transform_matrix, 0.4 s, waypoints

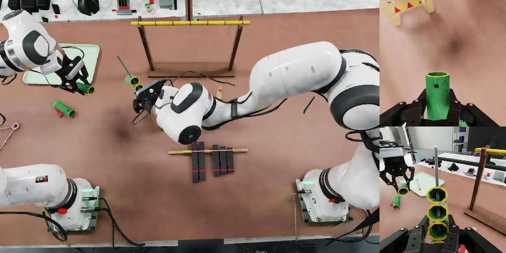R 353 202 267, 70 51 -50, 58 -81 -2, 39. L 422 467 194, -18 -21 -96, -88 48 6, 41. Camera -90 16 1039, 36 1 -93, -3 -100 -2
right matrix: 0.416 0.584 0.698 0.353 0.276 -0.812 0.514 0.202 0.866 -0.021 -0.499 0.267; gripper: 0.039
left matrix: -0.448 -0.876 -0.179 0.422 -0.852 0.479 -0.211 0.467 0.270 0.058 -0.961 0.194; gripper: 0.041

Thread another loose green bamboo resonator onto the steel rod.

right matrix: 0.416 0.583 0.697 0.353 0.277 -0.812 0.514 0.202 0.866 -0.021 -0.499 0.267; gripper: 0.000
left matrix: -0.582 -0.730 -0.359 0.464 -0.616 0.684 -0.391 0.376 0.531 -0.006 -0.848 0.305; gripper: 0.000
